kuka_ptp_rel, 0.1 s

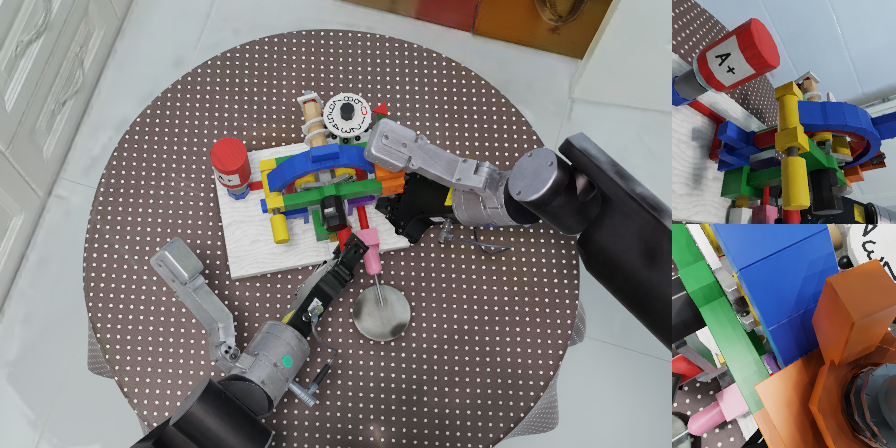R joints 64 35 -89 -69 45 18 35, 503 -43 25, 19 63 -75, 96 -27 1, 0. L joints 0 23 44 -106 -85 -11 24, 428 1 82, 84 -42 -35, 13 -48 87, 16. Camera 123 -6 1075, 32 2 -95, 6 -100 0

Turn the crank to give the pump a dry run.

L: PTP_REL {A1 -0.55, A2 -0.84, A3 0.35, A4 0.09, A5 0.39, A6 0.01, A7 0.88}
L: GRIP(0.0)
